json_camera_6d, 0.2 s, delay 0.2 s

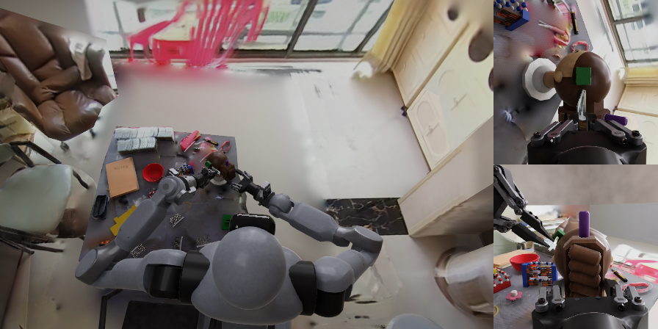R -82 43 1340, -75 -46 47, 65 -65 40, 58. L -135 36 1273, 45 -19 87, 41 -82 -39, 11. Camera 1291, 1 -52 -86
{"right": {"position": [-0.082, 0.043, 1.340], "rotation": [-0.123, -0.606, -0.786, 0.645, -0.651, 0.400], "gripper": 0.058}, "left": {"position": [-0.135, 0.036, 1.273], "rotation": [-0.791, -0.538, 0.291, 0.415, -0.822, -0.390], "gripper": 0.011}}

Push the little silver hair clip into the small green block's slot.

{"right": {"position": [-0.083, 0.043, 1.340], "rotation": [-0.123, -0.606, -0.786, 0.646, -0.651, 0.400], "gripper": 0.043}, "left": {"position": [-0.141, 0.030, 1.277], "rotation": [-0.789, -0.529, 0.311, 0.404, -0.829, -0.386], "gripper": 0.000}}
